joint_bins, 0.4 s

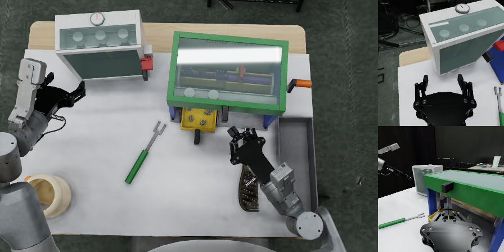R joints -32 16 -13 -112 7 -18 20, 354 -59 175, 79 60 8, 60 -80 0, 2. L joints 4 17 -22 -115 11 55 -49, 468 331 172, 78 -21 -58, -27 -96 -1, 69. Camera 176 40 1036, 22 0 -98, 1 -100 0

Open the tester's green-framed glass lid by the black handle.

133 120 124 110 112 148 123 4 128 128 128 128 128 128 128 255
